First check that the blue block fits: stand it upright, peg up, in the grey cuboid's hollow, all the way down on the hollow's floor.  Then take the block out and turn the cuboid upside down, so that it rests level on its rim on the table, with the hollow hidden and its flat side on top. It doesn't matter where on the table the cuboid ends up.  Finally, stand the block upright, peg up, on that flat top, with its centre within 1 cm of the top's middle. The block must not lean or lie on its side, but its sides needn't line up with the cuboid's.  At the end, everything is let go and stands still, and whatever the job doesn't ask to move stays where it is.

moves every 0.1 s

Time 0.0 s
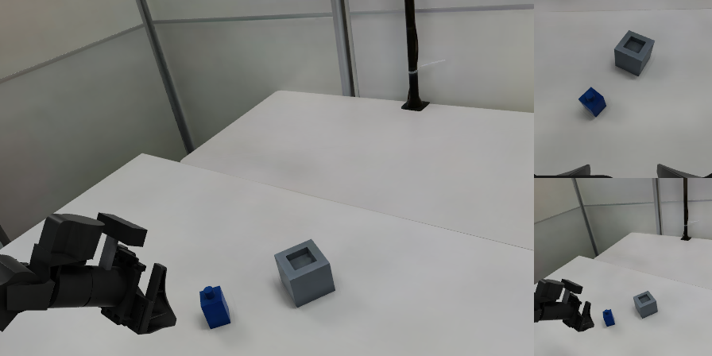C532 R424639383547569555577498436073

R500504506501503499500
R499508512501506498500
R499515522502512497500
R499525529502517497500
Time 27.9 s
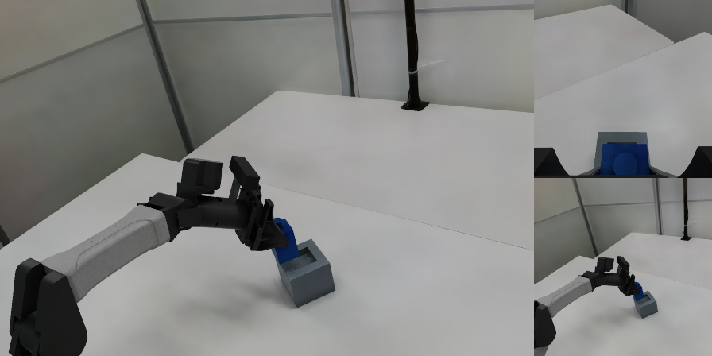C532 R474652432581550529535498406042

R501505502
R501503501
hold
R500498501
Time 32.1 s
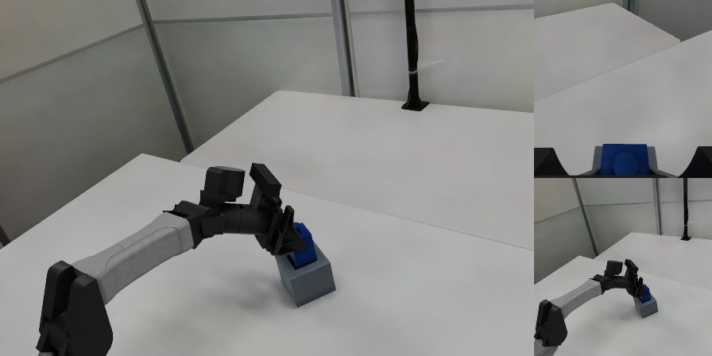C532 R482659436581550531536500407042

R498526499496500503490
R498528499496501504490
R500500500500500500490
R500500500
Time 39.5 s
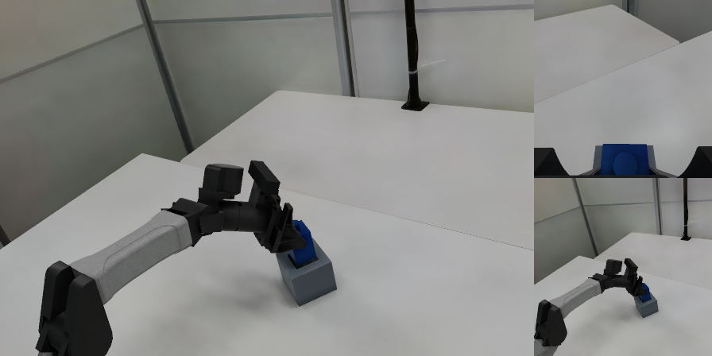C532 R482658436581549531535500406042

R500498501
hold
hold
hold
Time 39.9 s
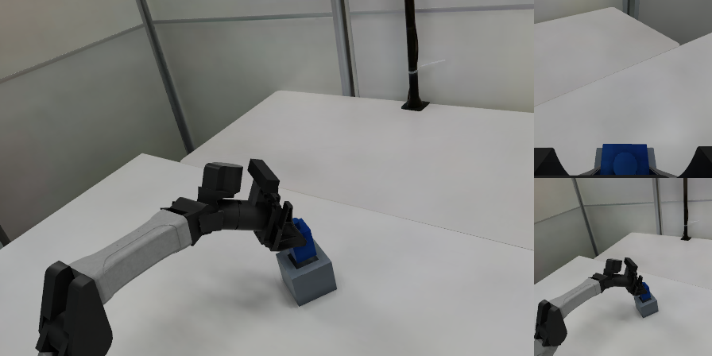C532 R482657436582549531535500406042

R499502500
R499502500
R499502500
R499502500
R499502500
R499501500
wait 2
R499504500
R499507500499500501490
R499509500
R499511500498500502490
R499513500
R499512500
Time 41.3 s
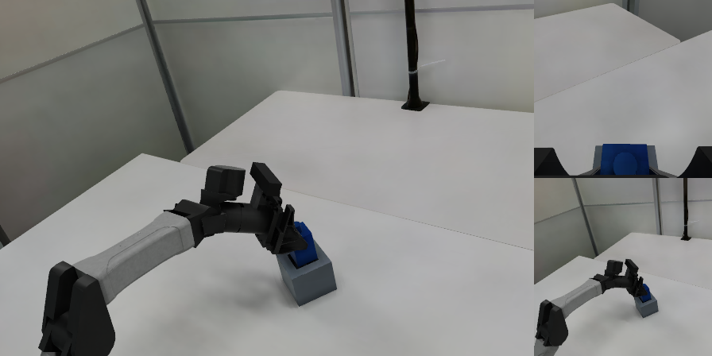C532 R482660436581550530535499406042

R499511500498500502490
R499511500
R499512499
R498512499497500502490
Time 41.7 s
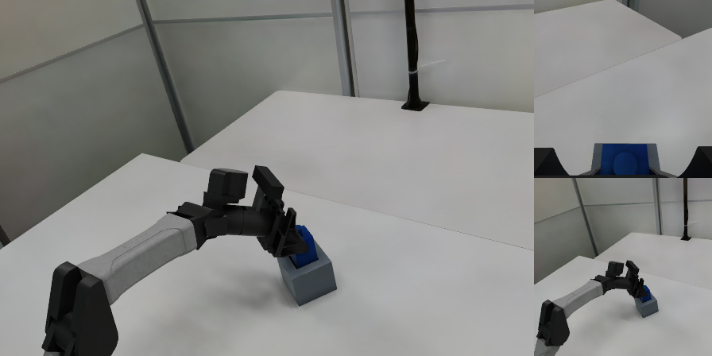C532 R482662437581551530535499407042

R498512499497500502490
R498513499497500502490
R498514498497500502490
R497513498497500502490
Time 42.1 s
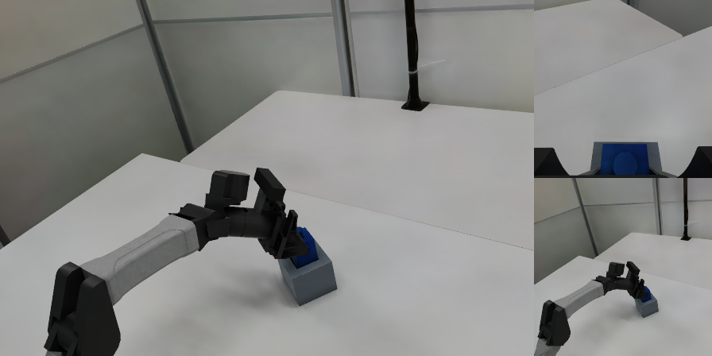C532 R483664437581551530535498407042

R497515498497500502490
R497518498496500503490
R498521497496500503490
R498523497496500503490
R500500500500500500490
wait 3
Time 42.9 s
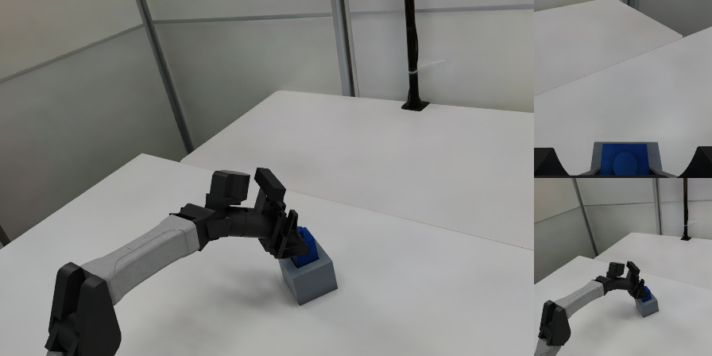C532 R483664437581551530535499407042

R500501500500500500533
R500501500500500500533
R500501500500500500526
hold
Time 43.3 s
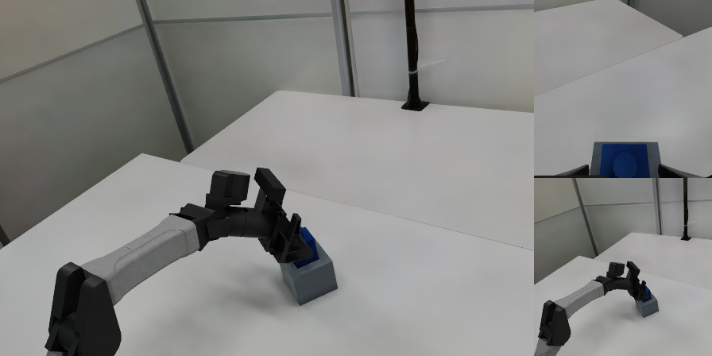C532 R483664437581551530535499407076

hold
hold
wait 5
R499501500500500500460
R499502499499500500460
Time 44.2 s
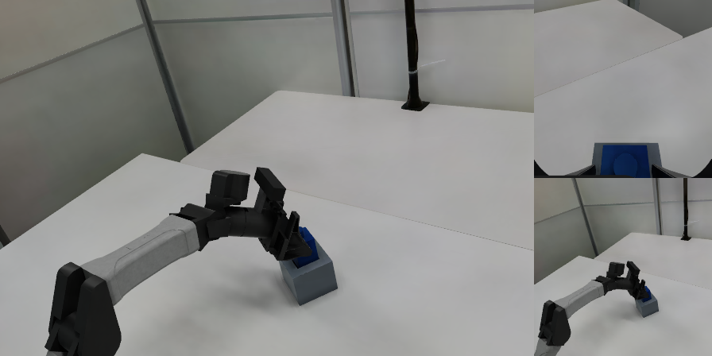C532 R483663437581550530535499407052

R499502499499500500470
R500502498499500501489
R500502498499500501490
R499502499499500501490
R498491499501500499490
R498481498502500498490
R497461496505500496490
R497442495508500494490
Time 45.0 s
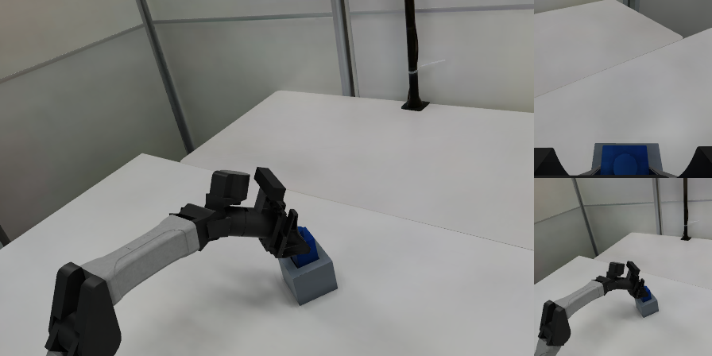C532 R483663438581550530535499407042

R485436489508497494490
R473431484508494494490
R470431483508492494490
R468438485508491494490
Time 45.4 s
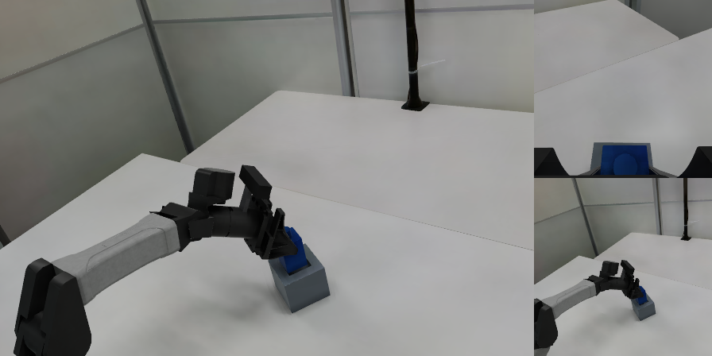C532 R476655431580551533539499408042

R465451487507489494490
R458467486504487496490
R467473494503489497490
R467474496504489497490
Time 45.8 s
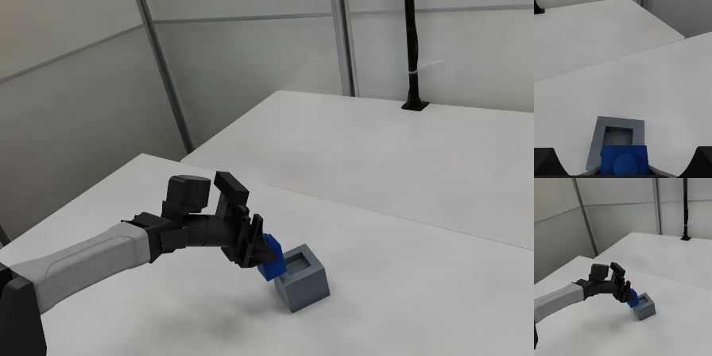C532 R466653425576552539547498412042

R465474495505488497490
R457478487503487497490
R468472493505490496490
R473479498506491495490
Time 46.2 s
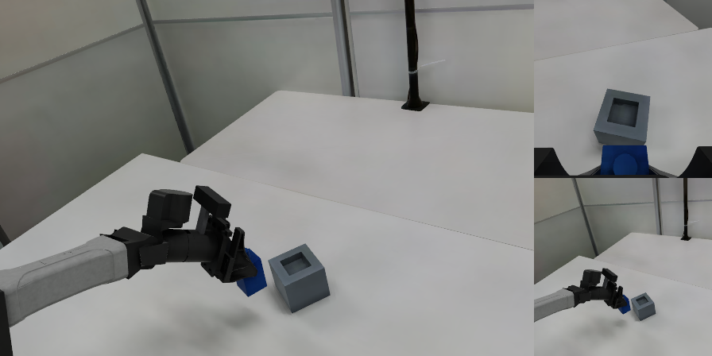C532 R456656420570556545556496417042

R476489499507492496490
R472503494505492497490
R479497497505494497490
R485498502507496496490
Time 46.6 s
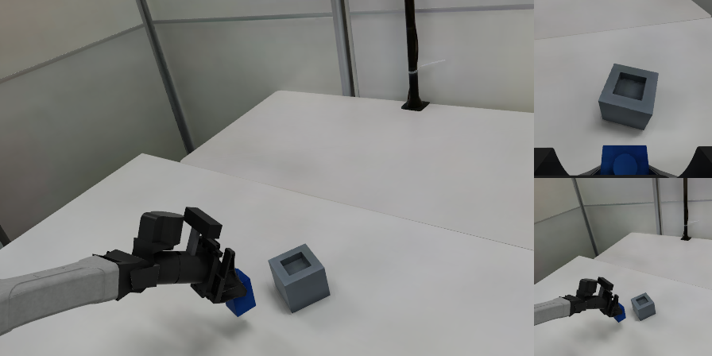C532 R449664416566559546560495420042

R491498507509497494490
R492504506510498494490
R493498506509498494490
R495496508509498494490
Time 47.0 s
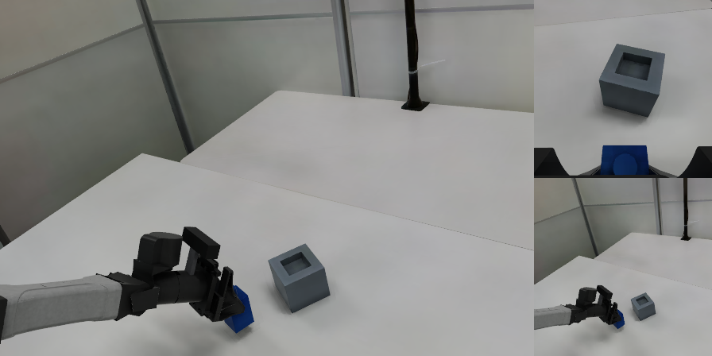C532 R445674414566558548561496421042

R498494510509499494490
R497498510508499495490
R497501508506499496490
R497503507505499497490
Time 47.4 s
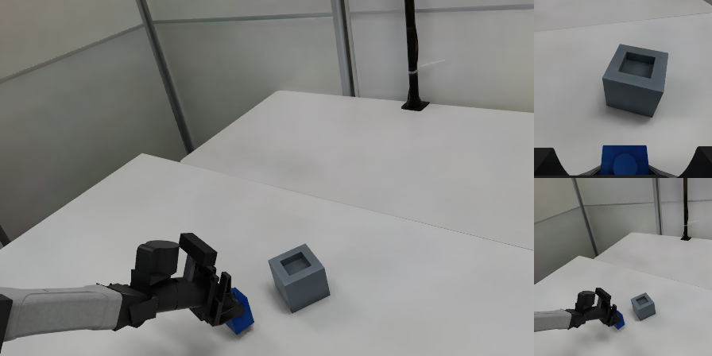C532 R445676415567554551562497421042

R498505507504499498490
R498505506504500498490
R498503506503500498490
R497502505503500498490
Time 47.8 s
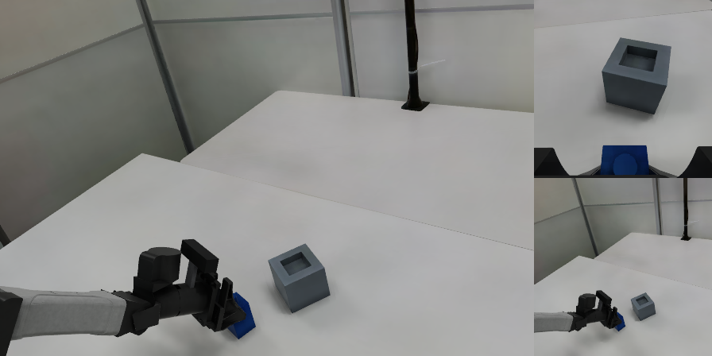C532 R445679415567553551562498421042

R498502506503500498490
R498504504503500499490
R498504503
R496504502
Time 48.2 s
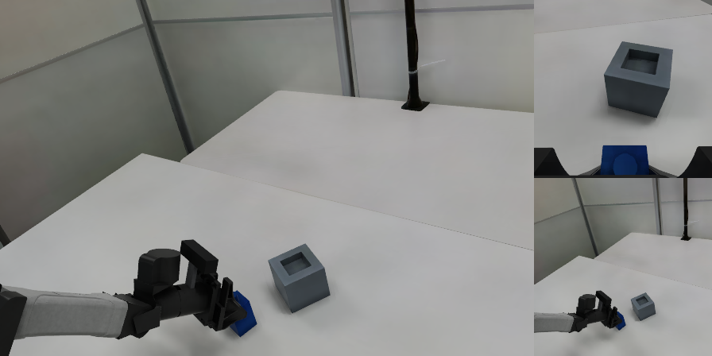C532 R445679416568551553562499421042

R496504501
R496504501
R496504500
R495504500
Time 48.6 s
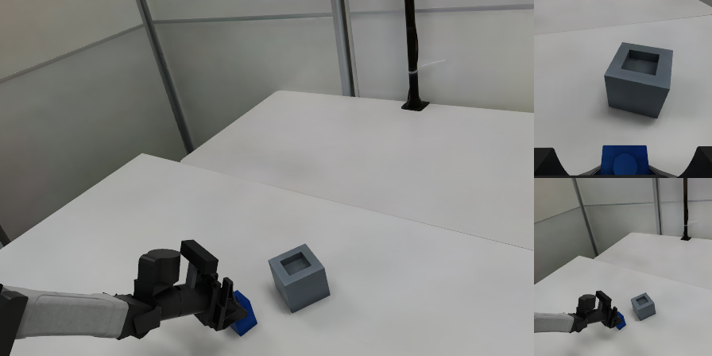C532 R445679417568550553562499421042

R495503500
R496504500
R497503499
R498503498
